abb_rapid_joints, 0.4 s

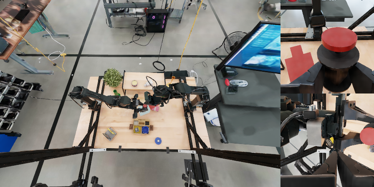R joints 11 98 117 -61 2 96, -68 -21 372, -7 74 -67, 2 -67 -74, 0. L joints -9 88 62 6 -8 -3, -60 -17 259, -2 -94 -34, -100 1 1, 25. Camera -302 11 1037, 42 1 -91, 1 -100 0
T_ROB_R: MoveAbsJ [10.6,97.7,117.4,-60.7,2.3,95.8], vmax, fine, tool0;
T_ROB_R: g_MoveTo 0.0;
T_ROB_L: MoveAbsJ [-8.5,87.8,62.0,6.0,-8.3,-2.9], vmax, fine, tool0;
T_ROB_L: g_MoveTo 25.3;

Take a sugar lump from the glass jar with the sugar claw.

T_ROB_R: MoveAbsJ [11.3,101.8,118.2,-67.4,6.3,99.4], vmax, fine, tool0;
T_ROB_L: g_MoveTo 10.8;
